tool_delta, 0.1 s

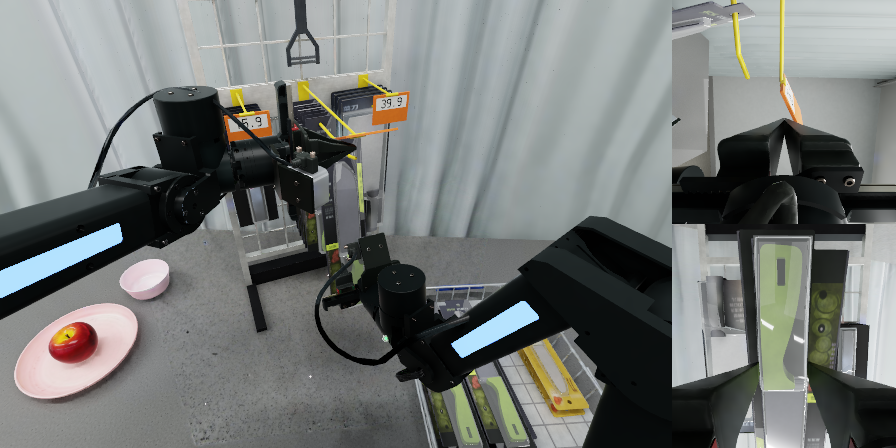R 29 445 461, -34 20 92, -94 0 -35, 41. L 12 193 417, 93 2 36, 1 -100 2, 0. Camera 709, -1 60 80, 100 1 0

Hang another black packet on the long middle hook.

R488500565499492500459 L500500500
